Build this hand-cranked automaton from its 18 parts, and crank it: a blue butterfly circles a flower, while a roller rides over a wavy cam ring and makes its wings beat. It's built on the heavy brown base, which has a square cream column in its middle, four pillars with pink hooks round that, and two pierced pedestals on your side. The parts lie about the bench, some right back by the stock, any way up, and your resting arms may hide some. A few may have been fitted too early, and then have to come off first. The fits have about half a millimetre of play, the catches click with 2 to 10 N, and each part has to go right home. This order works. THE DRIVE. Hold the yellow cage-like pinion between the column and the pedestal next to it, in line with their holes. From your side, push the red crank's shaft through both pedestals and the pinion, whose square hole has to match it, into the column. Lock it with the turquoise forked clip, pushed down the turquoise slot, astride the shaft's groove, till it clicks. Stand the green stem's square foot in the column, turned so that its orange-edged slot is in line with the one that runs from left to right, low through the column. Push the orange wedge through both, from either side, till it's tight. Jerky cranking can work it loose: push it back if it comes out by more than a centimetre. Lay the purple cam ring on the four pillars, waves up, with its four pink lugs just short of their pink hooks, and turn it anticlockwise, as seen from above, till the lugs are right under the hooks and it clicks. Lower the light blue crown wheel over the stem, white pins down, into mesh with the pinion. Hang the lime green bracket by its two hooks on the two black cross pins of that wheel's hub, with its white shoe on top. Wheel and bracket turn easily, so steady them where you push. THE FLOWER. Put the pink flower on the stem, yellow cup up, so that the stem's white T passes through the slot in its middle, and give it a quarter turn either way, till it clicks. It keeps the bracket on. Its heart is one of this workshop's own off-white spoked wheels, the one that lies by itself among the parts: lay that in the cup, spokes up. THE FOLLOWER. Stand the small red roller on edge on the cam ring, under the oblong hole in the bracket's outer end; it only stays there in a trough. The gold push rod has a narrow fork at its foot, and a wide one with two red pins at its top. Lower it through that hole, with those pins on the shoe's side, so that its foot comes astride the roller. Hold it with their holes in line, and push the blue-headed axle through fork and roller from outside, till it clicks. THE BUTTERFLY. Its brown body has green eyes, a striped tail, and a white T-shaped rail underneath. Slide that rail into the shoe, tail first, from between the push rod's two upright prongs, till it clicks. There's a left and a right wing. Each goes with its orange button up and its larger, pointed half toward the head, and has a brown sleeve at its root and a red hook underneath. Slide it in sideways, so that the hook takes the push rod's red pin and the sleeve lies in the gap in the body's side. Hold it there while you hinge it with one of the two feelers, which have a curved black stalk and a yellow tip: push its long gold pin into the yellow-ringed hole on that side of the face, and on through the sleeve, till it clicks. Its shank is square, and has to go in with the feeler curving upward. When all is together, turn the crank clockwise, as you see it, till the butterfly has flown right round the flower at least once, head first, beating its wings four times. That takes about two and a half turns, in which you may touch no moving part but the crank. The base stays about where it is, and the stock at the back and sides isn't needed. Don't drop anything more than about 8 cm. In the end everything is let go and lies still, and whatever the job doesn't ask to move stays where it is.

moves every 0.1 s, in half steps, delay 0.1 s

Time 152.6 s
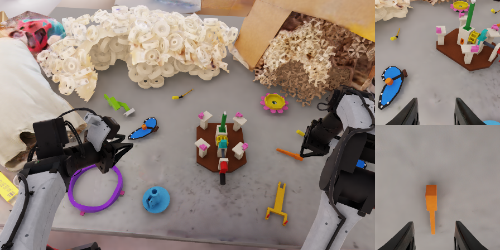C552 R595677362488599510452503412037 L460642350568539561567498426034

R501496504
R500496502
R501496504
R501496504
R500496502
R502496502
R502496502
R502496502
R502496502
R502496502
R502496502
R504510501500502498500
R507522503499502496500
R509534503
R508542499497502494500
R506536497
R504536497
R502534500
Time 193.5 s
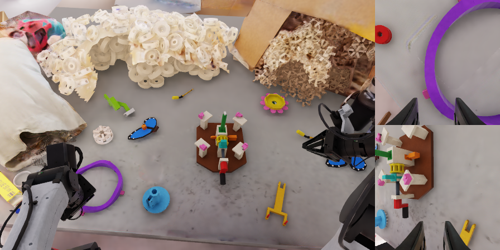C552 R581649348441566546576565506019 L419679322475594523561497579034

R503452469565474477500 L483504497499496508500
R503452469565476477500 L487504492497496509500
R501454469565478475500 L488504490497496507500
R499456468562478473500 L488506488495496507500
R497456470562480471500 L490504489495496507500
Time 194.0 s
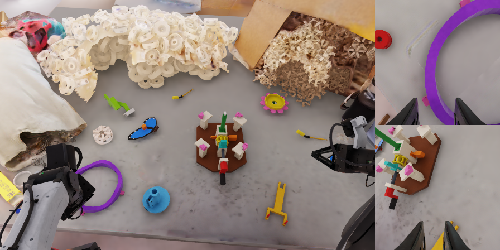C552 R584647340443558558581549532019 L418679323474594523560497580034

R495456470562480469500 L492502491497496505500
R491460481549486478500 L495500495
R491462483545486478500
R491464485543488479500
R491468481541490481500
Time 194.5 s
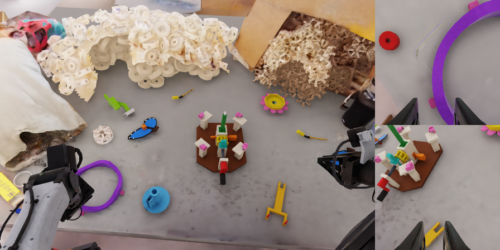C552 R585645334446552566584527547019 L416679322471593522559499581034

R489468486534492486500
R490468488534494486500
R490468488534494486500
R489470484534494484500
R489466484534494484500
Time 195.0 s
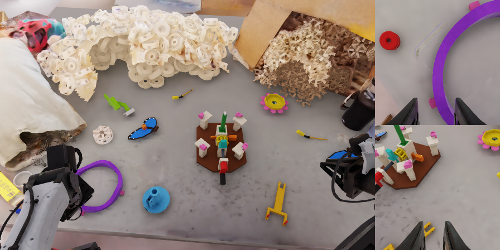C552 R585645331448548571584513553019 L416679322471593522559499581034

R488468490529494489500
R487470494523496494500
R488472498518496497500
R488474498516498499500
R488474498514500500500
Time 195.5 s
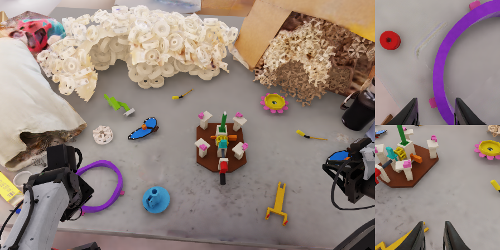C552 R585644330449546573583504555019 L416679322471593522559500581034

R488474498512500502500
R489478498511500502500
R494484499509500503500
R496494499
hold
